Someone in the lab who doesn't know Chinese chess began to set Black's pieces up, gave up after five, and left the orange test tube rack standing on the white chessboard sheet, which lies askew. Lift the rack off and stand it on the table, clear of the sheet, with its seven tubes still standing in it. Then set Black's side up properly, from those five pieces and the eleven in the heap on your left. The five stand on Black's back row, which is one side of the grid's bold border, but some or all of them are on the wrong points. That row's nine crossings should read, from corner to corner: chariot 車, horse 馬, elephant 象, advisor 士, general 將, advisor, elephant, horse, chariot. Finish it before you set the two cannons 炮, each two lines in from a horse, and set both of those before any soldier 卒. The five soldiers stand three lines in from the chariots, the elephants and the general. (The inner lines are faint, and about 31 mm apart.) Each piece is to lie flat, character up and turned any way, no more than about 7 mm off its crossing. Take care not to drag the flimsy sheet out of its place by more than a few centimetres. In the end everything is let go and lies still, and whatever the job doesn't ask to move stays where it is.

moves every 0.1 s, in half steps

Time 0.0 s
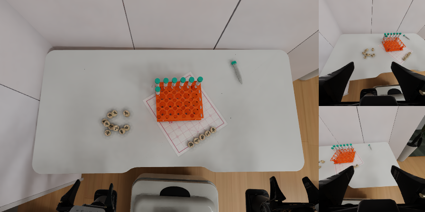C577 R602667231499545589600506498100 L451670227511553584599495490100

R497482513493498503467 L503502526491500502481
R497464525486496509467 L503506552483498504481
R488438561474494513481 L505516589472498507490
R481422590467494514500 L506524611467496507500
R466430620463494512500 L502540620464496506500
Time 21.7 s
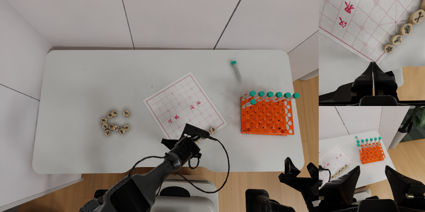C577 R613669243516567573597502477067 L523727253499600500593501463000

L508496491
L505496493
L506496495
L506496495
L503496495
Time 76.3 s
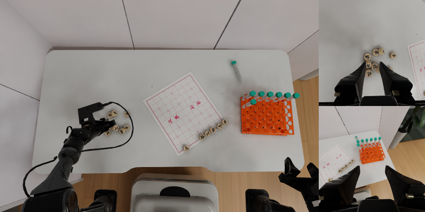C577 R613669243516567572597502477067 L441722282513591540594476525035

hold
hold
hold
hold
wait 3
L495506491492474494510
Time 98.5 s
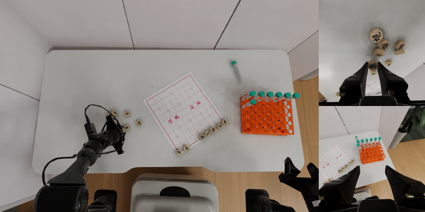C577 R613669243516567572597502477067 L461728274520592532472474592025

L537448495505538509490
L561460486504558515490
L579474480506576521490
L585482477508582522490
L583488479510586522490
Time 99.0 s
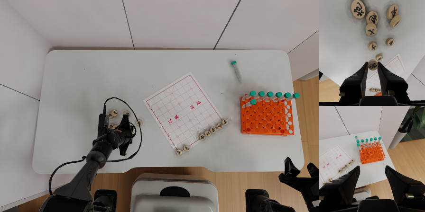C577 R613669243516567572597502477067 L474722272523594527516469594025

L580490478512588524490
L578492478512590524490
L576496479512590524490
L573500479512590524490
L572500478512590524490
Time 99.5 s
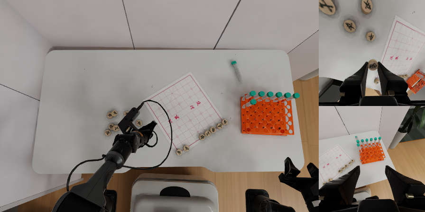C577 R613669243516567572597502477067 L491721268524595521571469563025

L572500478513590526490
L572500478513590526490
L572500480513590526490
L572500480512590524490
L574500481513590523490
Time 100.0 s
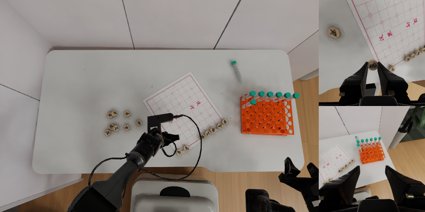C577 R613669243516567572597502477067 L507722264521597516597478506025

L576502479513590523490
L578504478513590523490
L580504478513590523490
L583508479515588521490
L586512479514586520490
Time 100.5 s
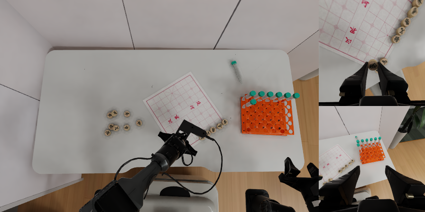C577 R613669243516567572597502477067 L525724260517598513584492446025

L574516481511568517490
L561516484507552512490
L534510491505528509490
L513502497502514506490
L498498501501506504490
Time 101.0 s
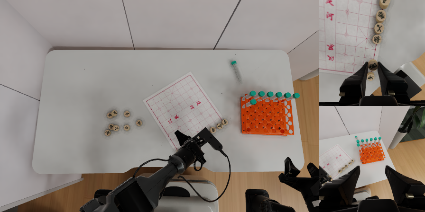C577 R613669243516567572597502477067 L535727257515598511566499425024

L495496504
L495496504
L495496504
L497496503
L497496503
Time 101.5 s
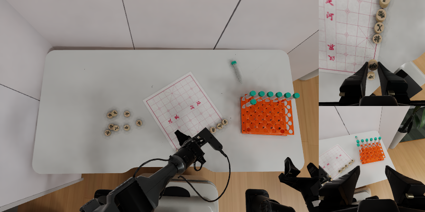C577 R613669243516567572597502477067 L535727257514598511565500424024

L500498503
hold
hold
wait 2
L508516501
L518532503
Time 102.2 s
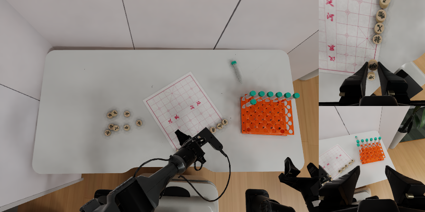C577 R613669243516567572597502477067 L535727258514598511565500424024

L517528502
L513516500
L511504501
L511502501
L510502500
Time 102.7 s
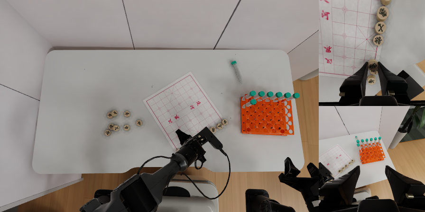C577 R613669243516567572597502477067 L536730258512599511565500424024

L509502498
L507502499
L504502499
L502512499
L502522499
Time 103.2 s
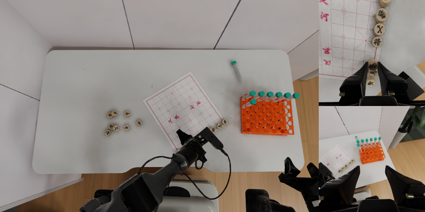C577 R613669243516567572597502477067 L537731259514598512565500424024

L499524498
L497522497
L495514497500500500504
L495508497
L493506495
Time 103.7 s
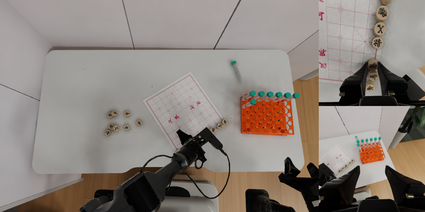C577 R613669243516567572597502477067 L537734259515598512565500424024

L495504497
L493504495
L493502495498500501514
L495502497498500501511
L499484498498500501505
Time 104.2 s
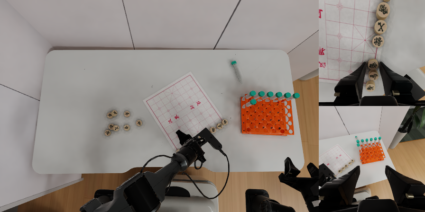C577 R613669243516567572597502477067 L537734258514598512565500424035

L500464500
L491444502503506503509
L488426507507512505510
L443430518514528514506
L401440527520542525500
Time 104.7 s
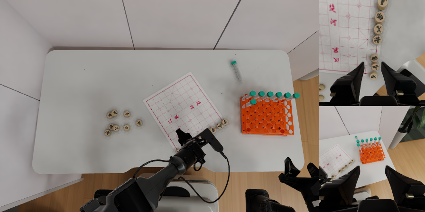C577 R613669243516567572597502477067 L533724259512598515558506419044

L360462534522554536500
L337480540522560546500
L329490541516562554500
L332494541511564558500
L332492541502562560500
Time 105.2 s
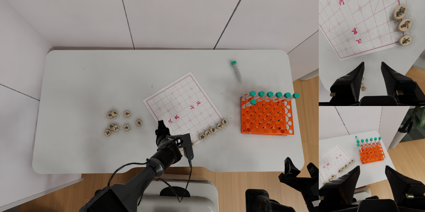C577 R613669243516567572597502477067 L502721267490596526513527405044

L330492538495558563500
L329494536485550564500
L327496535478544562500
L330502532470534555500
L335510529466526551500
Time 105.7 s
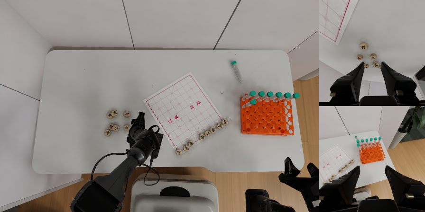C577 R613669243516567572597502477067 L469720275463590523473513405044

L364516520469514538500
L394518512477504526500
L438510506487498516500
L467502504494498508500
L483498501497498505500
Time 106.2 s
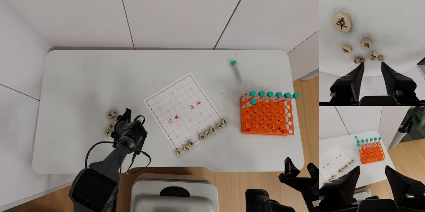C577 R613669243516567572597502477067 L454723277452587515469499405044

L487496500
L488496502
L488496502
L490498500
L493498498
